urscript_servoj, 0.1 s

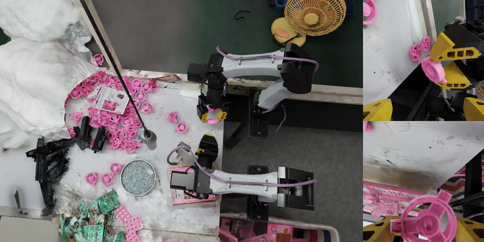R joints -11 82 50 -68 -42 58, 205 -87 114, 0 69 -73, -96 -21 -20, 51. L joints -2 85 51 -56 62 10, 227 8 146, -3 -88 -47, -18 -45 87, 62. Camera 295 203 1088, 2 -27 -96, -100 -8 0
servoj([-0.1924, 1.4315, 0.8680, -1.1828, -0.7390, 1.0163]) # right
rq_move(117) # right
servoj([-0.0300, 1.4901, 0.8822, -0.9768, 1.0849, 0.1798]) # left
rq_move(88) # left

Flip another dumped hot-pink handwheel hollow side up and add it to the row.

servoj([-0.0843, 1.3895, 0.8840, -1.1434, -0.4879, 1.0273]) # right
rq_move(146) # right
servoj([0.0027, 1.4156, 0.9077, -1.0467, 0.9673, 0.1420]) # left
rq_move(85) # left
